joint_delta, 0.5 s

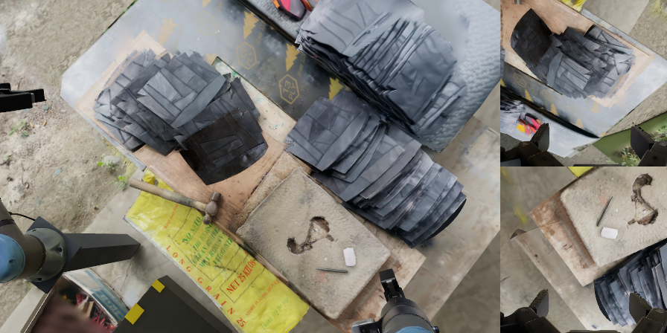R joints 70 -110 114 -113 -96 18, 436 -427 323, 25 -19 -95, 62 78 1, 87. L joints 71 -132 118 -113 -83 -37, 371 432 435, 59 -7 -80, -28 92 -28, 88. Camera 377 -98 1136, 16 10 -98, 55 -84 0

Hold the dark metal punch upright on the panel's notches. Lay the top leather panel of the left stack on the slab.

R639677618308407816500
